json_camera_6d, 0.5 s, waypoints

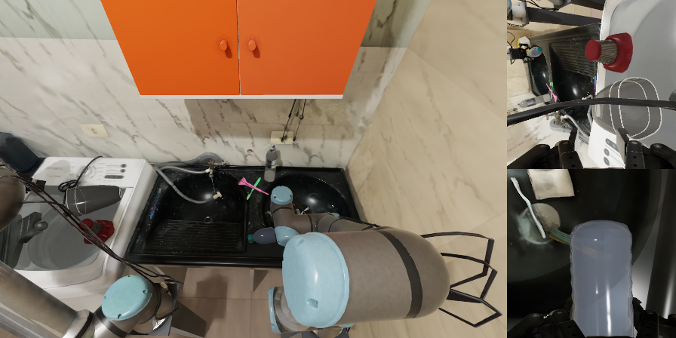R 105 300 955, 1 68 73, 15 72 -68, 66. L -843 69 826, 73 23 64, -66 48 58, 50. Camera 971, 2 -67 -75
{"right": {"position": [0.105, 0.300, 0.955], "rotation": [0.989, -0.119, 0.091, 0.149, 0.722, -0.675], "gripper": 0.066}, "left": {"position": [-0.843, 0.069, 0.826], "rotation": [0.173, 0.850, -0.498, -0.659, 0.475, 0.583], "gripper": 0.050}}

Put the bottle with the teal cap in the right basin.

{"right": {"position": [0.186, 0.242, 1.003], "rotation": [0.838, 0.276, -0.471, -0.537, 0.572, -0.620], "gripper": 0.026}, "left": {"position": [-0.843, 0.070, 0.827], "rotation": [0.173, 0.850, -0.498, -0.659, 0.476, 0.582], "gripper": 0.050}}
